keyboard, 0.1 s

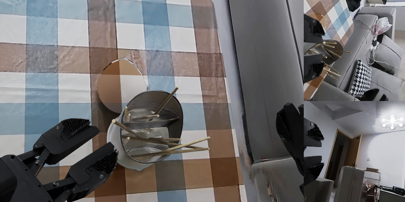R 320 368 112, -59 -28 76, -3 94 33, 18. L 70 479 80, 73 37 57, 66 -20 -72, 21. Camera 709, 29 92 28, 95 -30 0

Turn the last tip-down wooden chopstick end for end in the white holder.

L> d1 f4 w3 e2 l1
